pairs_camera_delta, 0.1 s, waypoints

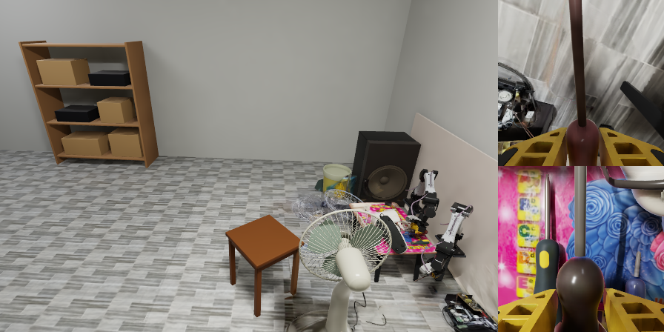R 1142 445 1990, -37 90 25, -11 -30 95, 30. L 1142 675 1811, 0 82 57, -35 -53 77, 20. Camera 1640, 0 -90 -43

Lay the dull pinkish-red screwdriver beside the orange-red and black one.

R: position x=-2 y=+2 z=-1 rotation rx=-0.2 ry=+0.5 rz=-0.2 grip=-30 | L: position x=-3 y=-18 z=+3 rotation rx=+0.3 ry=+0.6 rz=+2.3 grip=-20
